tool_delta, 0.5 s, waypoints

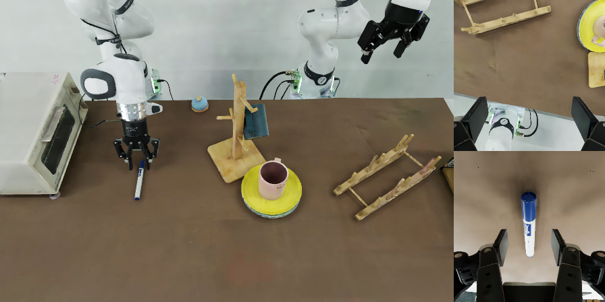R -276 857 564, 0 86 -51, 100 1 1, 52. L 379 490 640, 0 100 0, -96 0 -27, 87. Camera 892, 1 81 59, 100 -1 0

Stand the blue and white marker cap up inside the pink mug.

R502500523499501501499 L500500500500500500499
